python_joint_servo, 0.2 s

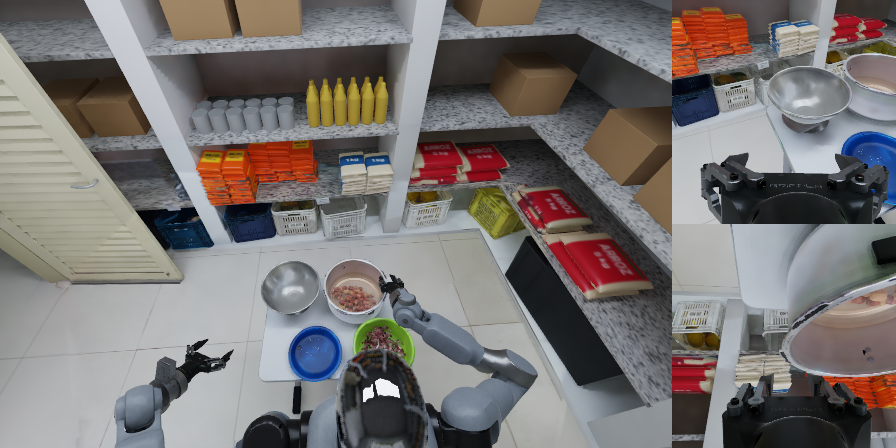R joints -30 45 -22 118 -94 31 -62, 578 -159 179, 83 8 -56, -9 100 1, 41. L joints 143 -52 -113 -121 -53 34 53, 298 453 266, 73 -33 -59, -40 -92 2, 102. Camera -92 57 1283, 66 -1 -75, -5 -100 -3
right.servo_j([-0.527, 0.782, -0.389, 2.068, -1.642, 0.532, -1.076])
right.gripper.move(0.041)
left.servo_j([2.500, -0.909, -1.966, -2.117, -0.917, 0.596, 0.918])
left.gripper.move(0.102)

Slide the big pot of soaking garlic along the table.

right.servo_j([-0.526, 0.778, -0.390, 2.066, -1.641, 0.535, -1.071])
right.gripper.move(0.040)
